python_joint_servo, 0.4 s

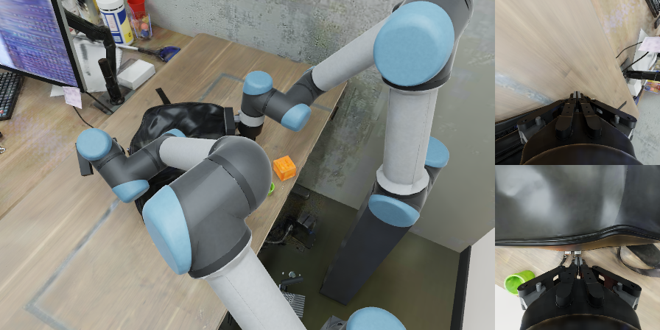R joints -189 -74 128 -149 -85 -42, 488 -174 39, 10 6 -99, 55 -84 0, 1. L joints -199 -41 77 -153 -104 -64, 815 54 59, 34 -37 -87, 58 -64 50, 1. Camera 162 474 923, 27 -54 -80, -89 -45 1
right.servo_j([-3.306, -1.298, 2.231, -2.594, -1.490, -0.741])
right.gripper.move(0.001)
left.servo_j([-3.469, -0.714, 1.346, -2.673, -1.817, -1.125])
left.gripper.move(0.001)

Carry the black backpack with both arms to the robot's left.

right.servo_j([-3.306, -1.256, 2.243, -2.647, -1.491, -0.739])
right.gripper.move(0.000)
left.servo_j([-3.486, -0.724, 1.395, -2.713, -1.810, -1.141])
left.gripper.move(0.000)
